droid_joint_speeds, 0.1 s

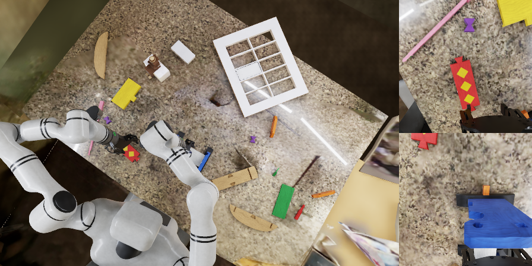R joints 113 104 -144 -41 -82 -98 156, 312 -1 79, 0 -26 -97, 100 2 -1, 57. L joints -34 -49 109 120 79 83 62, 223 215 82, -2 -23 -97, 90 -42 8, 61. Camera 292 -54 1163, 10 5 -99, 48 -88 1

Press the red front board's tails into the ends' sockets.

[0.00, 0.01, 0.00, -0.01, 0.00, 0.01, 0.02, 0.09, 0.08, -0.02, 0.08, 0.06, 0.03, -0.06, -0.32, 0.00]
